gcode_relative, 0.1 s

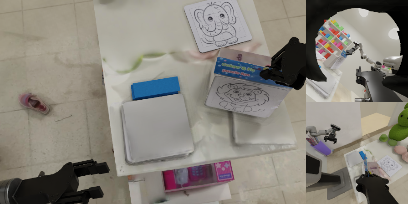R 391 -222 193, 12 56 -82, 92 -38 -13, 3. L 257 93 196, -2 -97 25, -73 19 65, 49. Camera 197 13 749, 30 -5 -95, -17 -99 0

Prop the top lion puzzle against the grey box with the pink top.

T1 G91 G1 X-0.6 Y-0.4 Z-0.8 A0.0 B0.0 C0.0 S0.0
T2 G91 G1 X0.0 Y0.0 Z0.0 A0.0 B0.0 C0.0 S50.1
